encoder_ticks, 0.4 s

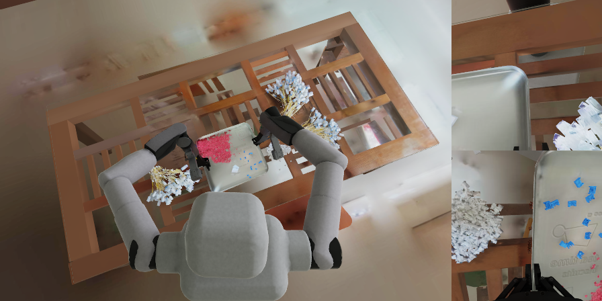R joints 72 21 -108 -48 -70 -61 5, 483 -139 57, -6 16 -99, -35 92 17, 3. L joints -62 34 97 -67 12 -44 -58, 352 126 48, -30 -29 -91, -30 93 -20, 32. Camera 30 14 1274, 32 1 -95, 0 -100 -1
2871,2286,821,1497,1254,1351,2102,3,1347,2436,3151,1281,2183,1552,1393,32

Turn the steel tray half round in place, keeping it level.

2871,2287,820,1497,1255,1351,2101,0,1348,2441,3149,1279,2182,1555,1394,0
